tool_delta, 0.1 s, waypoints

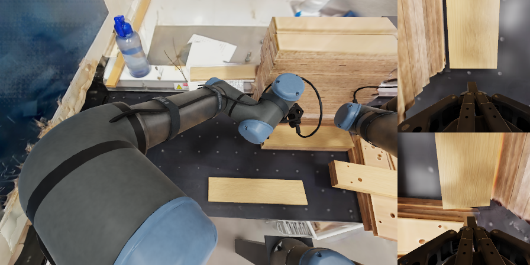R 645 647 355, 22 96 15, 1 -16 99, 0. L 239 649 369, 6 99 15, -3 15 -99, 0. Camera 742, -1 87 49, 100 1 0

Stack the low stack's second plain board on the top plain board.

R501499506500500500499 L502501507500500500500
